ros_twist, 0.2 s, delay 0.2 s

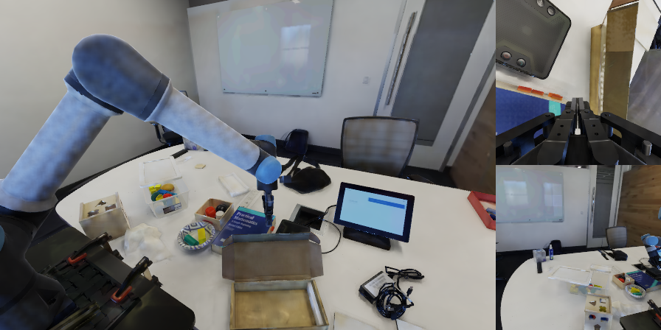R 346 531 163, 26 -48 -84, 41 -73 55, 1. Camera 541 34 664, -42 78 -46, 88 47 -3

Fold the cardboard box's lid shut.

twist: {linear: {x: 0.044, y: -0.076, z: -0.111}, angular: {x: 0.00, y: 0.00, z: 0.00}}
gripper: {position: 0.000}
